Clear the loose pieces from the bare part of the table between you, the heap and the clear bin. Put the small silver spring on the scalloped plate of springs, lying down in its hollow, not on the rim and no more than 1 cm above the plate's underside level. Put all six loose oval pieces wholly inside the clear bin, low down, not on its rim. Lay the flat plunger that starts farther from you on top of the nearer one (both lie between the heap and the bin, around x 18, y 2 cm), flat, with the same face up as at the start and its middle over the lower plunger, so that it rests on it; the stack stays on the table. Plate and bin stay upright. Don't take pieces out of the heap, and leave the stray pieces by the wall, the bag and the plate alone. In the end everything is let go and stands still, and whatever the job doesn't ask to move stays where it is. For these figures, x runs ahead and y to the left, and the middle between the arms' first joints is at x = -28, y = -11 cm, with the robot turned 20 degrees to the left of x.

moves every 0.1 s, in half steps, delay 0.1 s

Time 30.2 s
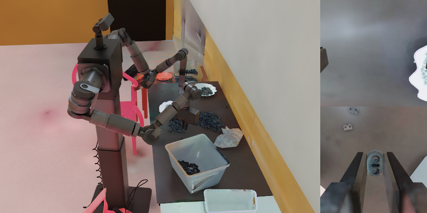C533 R537772608504599512575505435012e484745562 L539796751495600501488500401080e485771764

R504352324506528483490e511456392
R496410388504518487490e501472429
R500464454503506494490e498490470
R501492490
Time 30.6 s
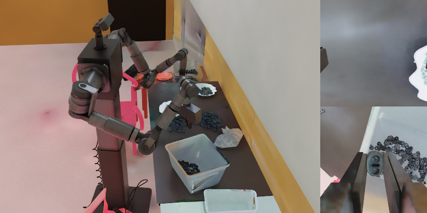C533 R537751583514598515566502425012e486739545 L539796751495600501488500401080e485771764

hold
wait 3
R514520496500506502490e496508502
R546576482501520506490e485532506
R570650459499532512490e467556510
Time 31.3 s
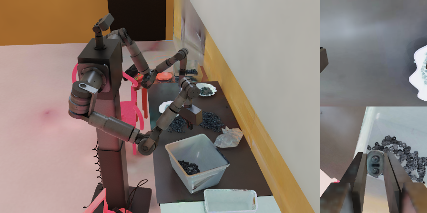C533 R542758582514598514561503421012e484742546 L539796751495600501488500401080e485771764

R564714432492536519490e455572514
R534740413485532522490e452572516
R495726414482524520490e454564516
R479648444488512514490e467542510
